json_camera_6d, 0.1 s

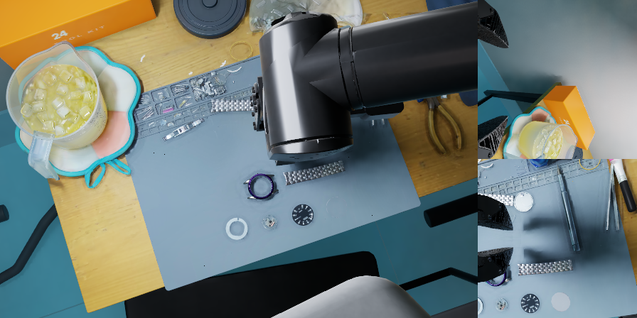R 60 -26 941, -1 17 98, 12 98 -17, 24. L -452 22 802, 16 -68 71, 97 22 -1, 92. Camera 962, 0 -16 -99
{"right": {"position": [0.060, -0.026, 0.941], "rotation": [0.993, -0.118, 0.027, 0.120, 0.978, -0.172], "gripper": 0.024}, "left": {"position": [-0.452, 0.022, 0.802], "rotation": [0.152, -0.696, -0.702, 0.975, 0.223, -0.010], "gripper": 0.092}}

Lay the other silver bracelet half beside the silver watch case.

{"right": {"position": [0.021, -0.068, 0.948], "rotation": [0.999, -0.041, 0.013, 0.043, 0.985, -0.165], "gripper": 0.024}, "left": {"position": [-0.452, 0.022, 0.802], "rotation": [0.152, -0.696, -0.702, 0.975, 0.223, -0.010], "gripper": 0.092}}
